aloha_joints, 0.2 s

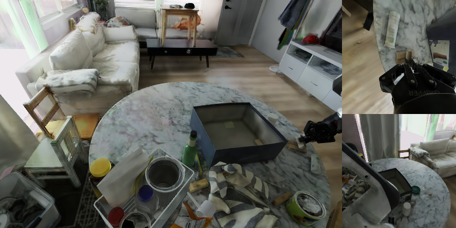R joints -35 21 -19 -131 57 141 -42, 350 -385 51, 36 21 -91, 79 45 42, 15. Camera 373 423 585, 56 -54 -63, -65 -75 5
[-0.612, 0.368, -0.331, -2.283, 0.998, 2.457, -0.733, 0.17]

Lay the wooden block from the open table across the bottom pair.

[-0.756, 0.406, -0.292, -2.244, 1.173, 2.231, -0.938, 0.00]
